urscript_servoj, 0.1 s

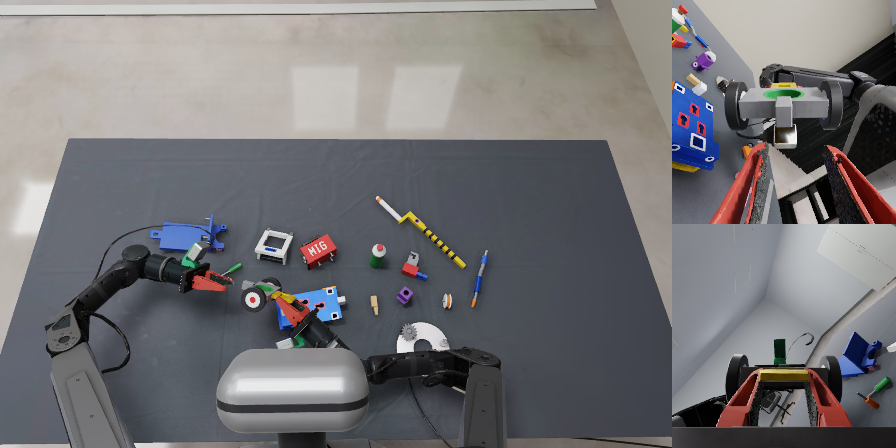R joints -9 155 -58 -152 -49 -29, 381 61 202, 68 70 22, 51 -24 -82, 36. L joints -14 143 -119 -86 87 62, 414 201 191, -32 -94 9, -53 26 81, 37. Camera 65 -30 1208, 45 -3 -89, -3 -100 2
servoj([-0.1608, 2.6994, -1.0190, -2.6609, -0.8502, -0.5012]) # right
rq_move(161) # right
servoj([-0.2452, 2.4885, -2.0781, -1.4956, 1.5172, 1.0774]) # left
rq_move(159) # left

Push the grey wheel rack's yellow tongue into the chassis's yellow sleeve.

servoj([-0.1606, 2.6998, -1.0068, -2.6416, -0.8437, -0.5386]) # right
rq_move(255) # right
rq_move(157) # left
